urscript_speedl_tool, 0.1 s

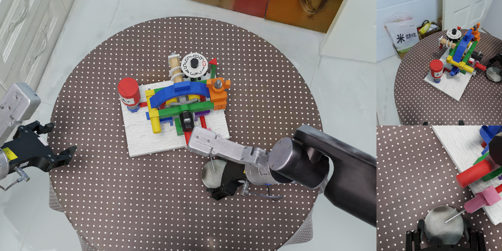R 63 1049 249, -46 87 15, 32 1 95, 66. L -233 888 272, 48 73 48, 71 0 -71, 53. Camera 1075, 0 95 32, 100 0 0

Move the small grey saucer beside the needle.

speedl(in_tool([0.008, -0.001, 0.019, 0.00, 0.00, 0.00]), a=5) # right
rq_move(161) # right
speedl(in_tool([0.000, 0.000, 0.000, 0.00, 0.00, 0.00]), a=5) # left
rq_move(58) # left
